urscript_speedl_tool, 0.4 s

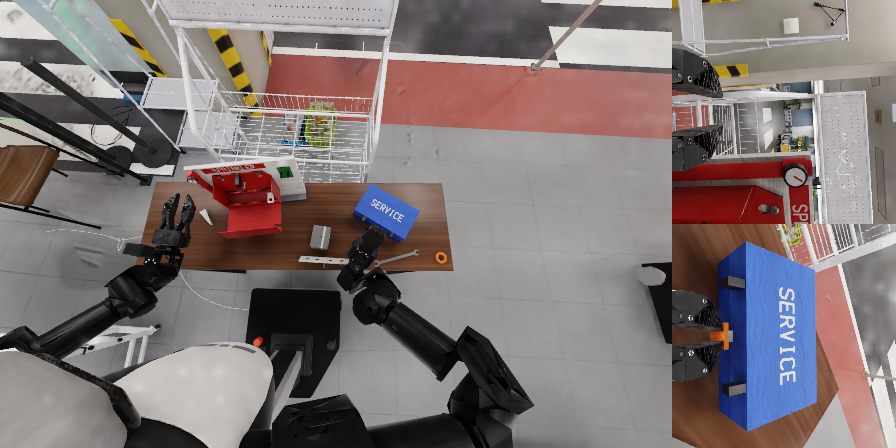R 142 754 171, 40 67 63, 85 0 -53, 10. L -505 649 264, 9 -3 100, 99 6 -9, 29. Camera 854, 0 97 26, 100 0 0

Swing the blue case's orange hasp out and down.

speedl(in_tool([-0.024, 0.002, 0.009, 0.01, 0.67, 0.00]), a=5) # right
rq_move(237) # right
speedl(in_tool([0.000, 0.000, 0.000, 0.00, 0.00, 0.00]), a=5) # left
rq_move(180) # left
